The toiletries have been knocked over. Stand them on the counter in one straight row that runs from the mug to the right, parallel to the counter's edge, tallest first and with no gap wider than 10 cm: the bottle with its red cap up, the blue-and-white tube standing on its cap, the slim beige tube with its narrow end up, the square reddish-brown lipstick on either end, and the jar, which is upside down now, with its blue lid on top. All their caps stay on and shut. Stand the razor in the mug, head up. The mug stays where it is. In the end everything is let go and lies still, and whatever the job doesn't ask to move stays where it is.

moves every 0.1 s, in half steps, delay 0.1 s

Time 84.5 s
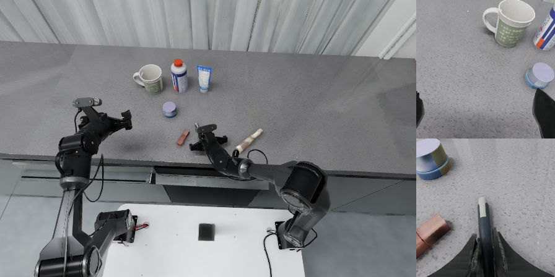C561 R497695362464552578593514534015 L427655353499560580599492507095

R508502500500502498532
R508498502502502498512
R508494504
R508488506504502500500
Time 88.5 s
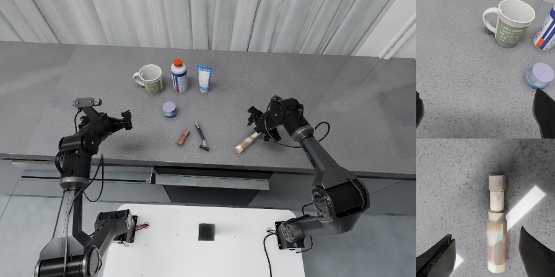C561 R548681356486595527564530429055 L427655353499560580599492507095

R497520486488502501500
R497520486488502501500
R497520486488502501500
R499518486488502501500
R497516488490500500500
R498512490492500500500
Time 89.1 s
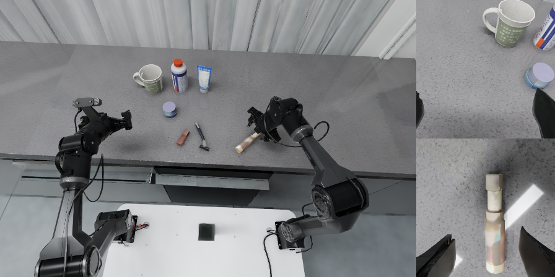C561 R549681355487596526564528428055 L427655353499560580599492507095

R498512490492500502500
R498512490494500502500
R496512490494500500500
R496512490492500500500
R498512490492500502500
R498512490494500502500
R498512490494500500500
R496512490492500500500
R498512490492500502500
R498512490494500502500
R498512490494500500500
R496512490492500500500
R498512490492500502500
R498512490494500502500
R498512490494500500500
R496522490488500501500
R498532490482500499500
R498558492474500497500
R496570492470498495500
R496564492472498497500
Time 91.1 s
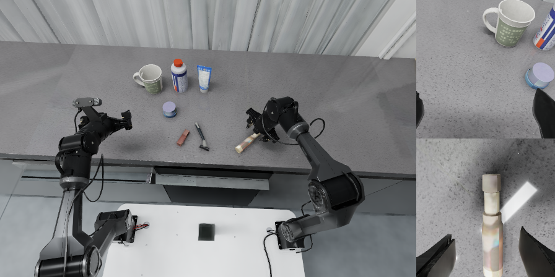C561 R548686356489597519564522427055 L427655353499560580599492507095

R496554490478498499500
R495546488482500501500
R497534488486500501500
R499532488488502501500
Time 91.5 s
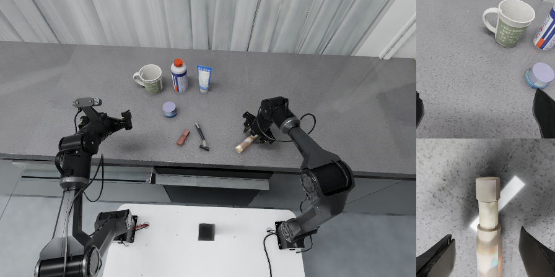C561 R548694357491599511566514426055 L427655353499560580599492507095

R499532486490502500500
R499528484490502500500
R501528478488502501500
R501528476488502501500
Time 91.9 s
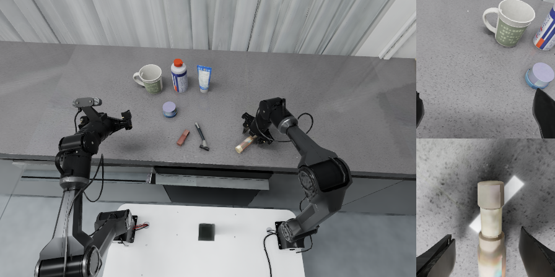C561 R548697357491599510566514426055 L427655353499560580599492507095

R501526474486502501500
R501526474486502501500
R503522474486500501460
R503522474488500501460
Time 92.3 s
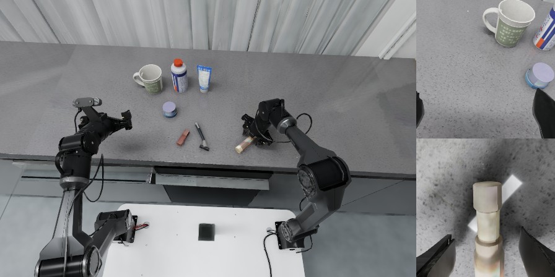C561 R548698357491599508566512426048 L427655353499560580599492507095

R503520474488500501460
R503520474488502501474
R503522474486502501474
R503524472486502499474
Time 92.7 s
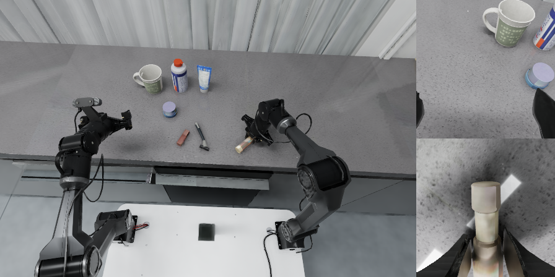C561 R548699357491599508566512426027 L427655353499560580599492507095

R503524472486502499490
R503524472486502501490
R505524472486502499490
R503524472486502499490
R503524472486502501490
R503524472486502499490
R503524472486502499490
R503524472486502501490
R505524472486502499490
R503524472486502499490
R501504478490502502490
R497486486496502504490
R498464498506498506490
R500442510516494509490
R503444526528490511490
R504454540535486512490
R502468550539484512490
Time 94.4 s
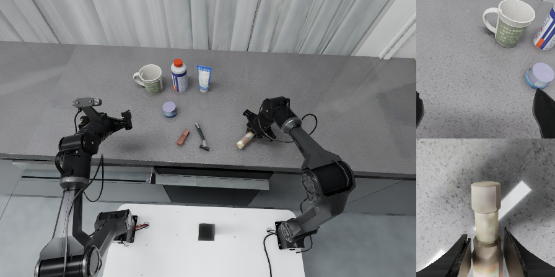C561 R548692361488597519569522431027 L427655353499560580599492507095

R502476550539482512490
R498476552541482512490
R496470554543482512490
R494466556545482512490
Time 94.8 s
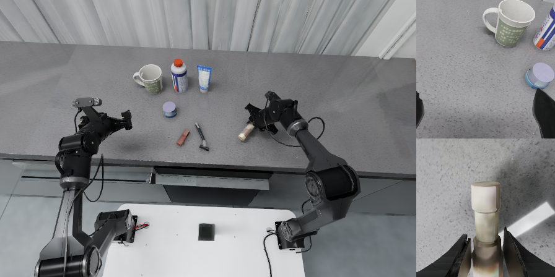C561 R548689370480591537574539445027 L427655353499560580599492507095

R495462558546482510490
R495460560548486508490
R495456564550488506490
R499454566552492502490
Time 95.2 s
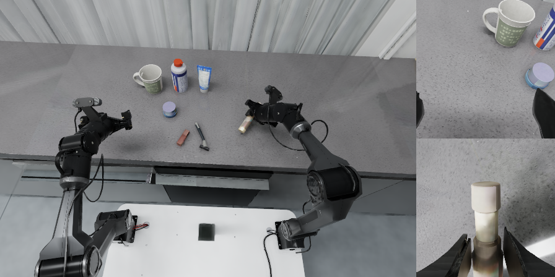C561 R547686379472579554578552465027 L427655353499560580599492507095

R501454570552496498490
R501458568550500492490
R499458566550502488490
R493456562549504486490
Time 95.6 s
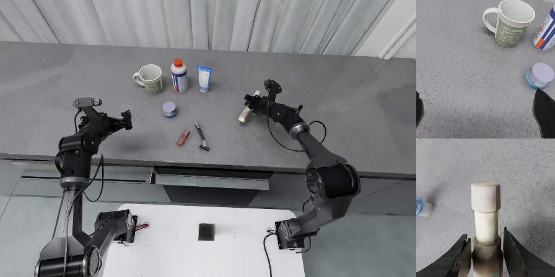C561 R546681390471564571582555484027 L427655353499560580599492507095

R487452559549502484490
R484450557549504484490
R482446555551504482490
R480442555553506480490
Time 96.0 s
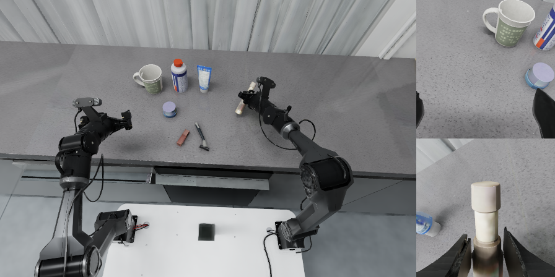C561 R542678399475551582588548498027 L427655353499560580599492507095

R480438555553506480490
R482432555553510480490
R482426555555512478490
R480416555555514478490
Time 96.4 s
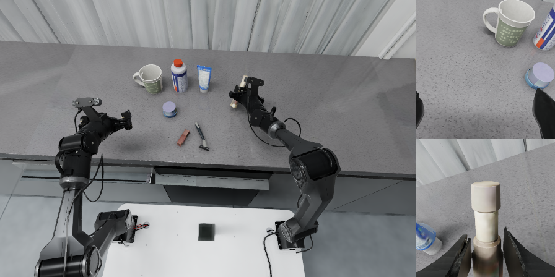C561 R536677407479535591594534509027 L427655353499560580599492507095

R480410553555518478490
R474402549553520476490
R470394545553524476490
R474400535545524478490
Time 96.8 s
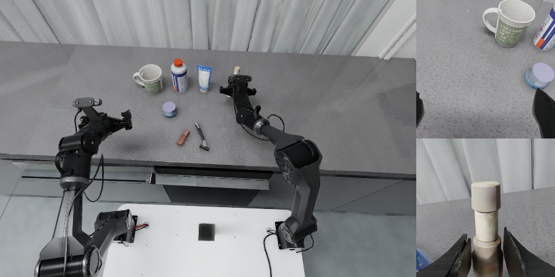C561 R529673416487518598598517510027 L427655353499560580599492507095

R485408523537524482490
R495418512530522489490
R502432506524518493490
R508442502522514495490
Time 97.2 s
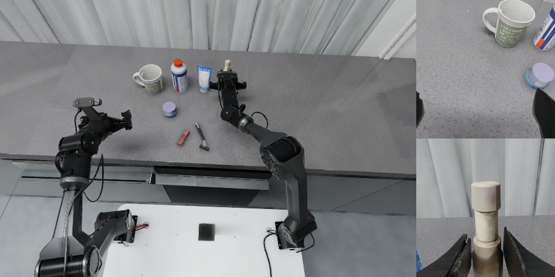C561 R522669421495507600600503505027 L427655353499560580599492507095

R510446498520512497490
R510444498520510499490
R510442496518508501490
R512442493518506503490
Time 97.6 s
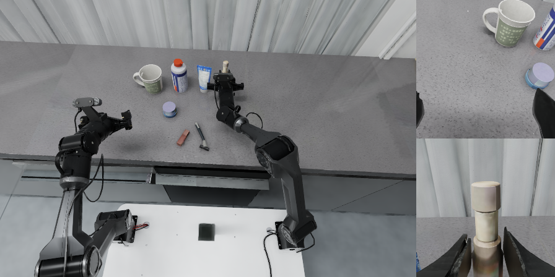C561 R521672423499505600600500501027 L427655353499560580599492507095

R514444493518506503490
R516440493518506503490
R514436491518506503490
R514430491518504501490
